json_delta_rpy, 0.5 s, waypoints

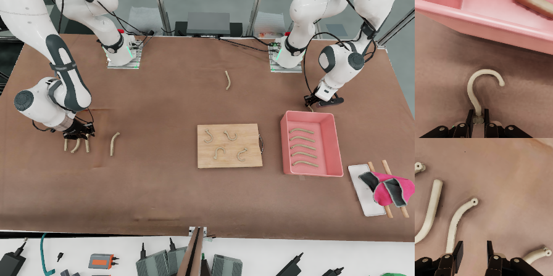R 543 -583 58, 1 -1 -100, -46 89 -1, 35. L 318 606 20, 0 0 -100, 18 -98 0, 17. Camera 839 27 932, -32 0 -95, -1 100 0

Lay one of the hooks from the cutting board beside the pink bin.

{"right": {"position": {"x": 30.7, "y": -23.6, "z": -11.3}, "rotation": {"roll": 0.4, "pitch": 0.2, "yaw": -6.9}}, "left": {"rotation": {"roll": 0.0, "pitch": 0.1, "yaw": -0.1}, "grip": 0.00}}
